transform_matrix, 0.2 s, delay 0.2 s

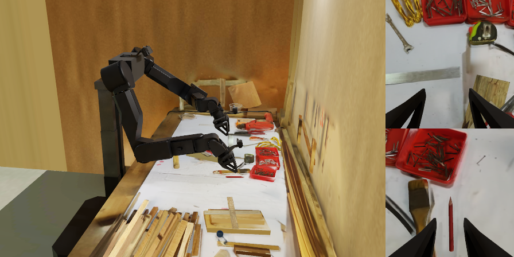R 555 -267 47, 61 4 -79, 6 -100 0, 37. L 508 15 120, 47 -5 -88, -8 -100 1, 57. Camera 539 -1823 807, -11 93 -34, 99 12 0
right matrix: 0.787 0.064 0.614 0.555 0.052 -0.998 0.037 -0.267 0.615 0.003 -0.788 0.047; gripper: 0.037
left matrix: 0.879 -0.075 0.470 0.508 -0.061 -0.997 -0.045 0.015 0.472 0.011 -0.882 0.120; gripper: 0.057

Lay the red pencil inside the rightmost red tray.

right matrix: 0.791 0.075 0.607 0.555 0.062 -0.997 0.043 -0.269 0.608 0.003 -0.794 0.026; gripper: 0.038
left matrix: 0.879 -0.076 0.471 0.508 -0.062 -0.997 -0.045 0.015 0.473 0.010 -0.881 0.120
